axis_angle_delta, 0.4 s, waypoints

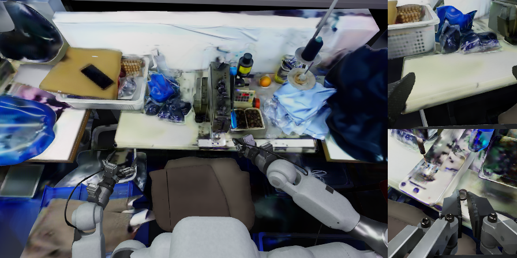R 496 -149 165, 69 38 -61, 48 -88 0, 12. L 418 337 155, 93 -24 -28, -25 -97 1, 100. Camera 55 37 1089, 47 0 -88, 3 -100 1

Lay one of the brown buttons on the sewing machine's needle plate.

right position: -1.1 4.6 -0.8; rotation: 0.24 -0.43 0.87 3.5; gripper: 0.0
